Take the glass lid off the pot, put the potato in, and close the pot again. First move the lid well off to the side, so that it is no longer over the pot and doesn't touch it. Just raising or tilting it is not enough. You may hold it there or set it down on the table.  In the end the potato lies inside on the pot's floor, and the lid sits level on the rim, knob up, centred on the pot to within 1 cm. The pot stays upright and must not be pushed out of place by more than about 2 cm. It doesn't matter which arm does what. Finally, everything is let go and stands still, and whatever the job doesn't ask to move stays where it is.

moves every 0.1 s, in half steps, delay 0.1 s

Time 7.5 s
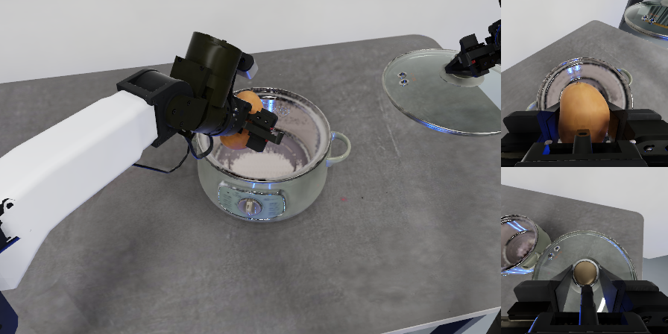C550 R585595383472580553589501545045 L505611370541568561583500444051

R482470509513492509490 L514500521
R482470509513492509490 L502500509
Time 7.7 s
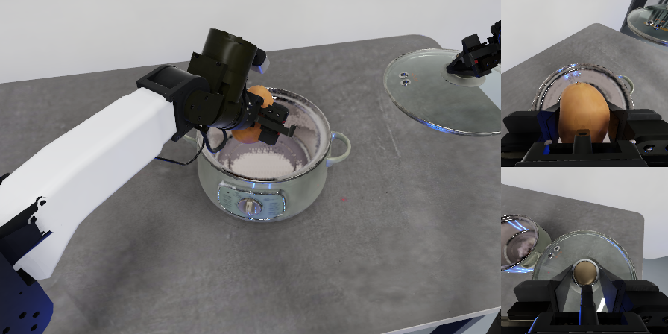C550 R585595382472580553589501546045 L506611372540568561583500445051

R482470509513494509490
R484470509513494509490 L501496504
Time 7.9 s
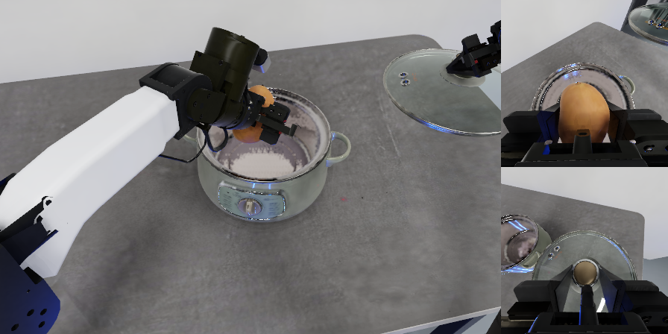C550 R585594383471580553589502546045 L506611372540569561584500445051

R486472509511494506490
R491478506509496504490
